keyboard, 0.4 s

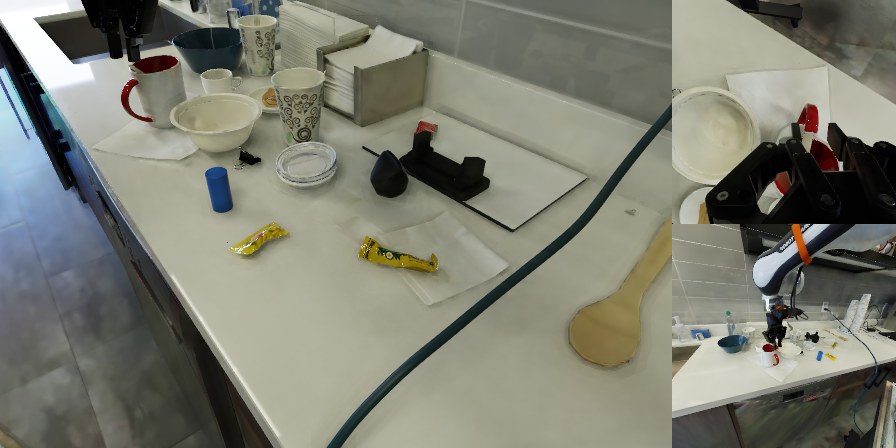R -348 239 748, -9 98 -18, -92 -2 39, 30. Camera 387, -1 63 78, 100 1 0

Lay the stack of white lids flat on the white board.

> d6 r28 s3 i1 z11
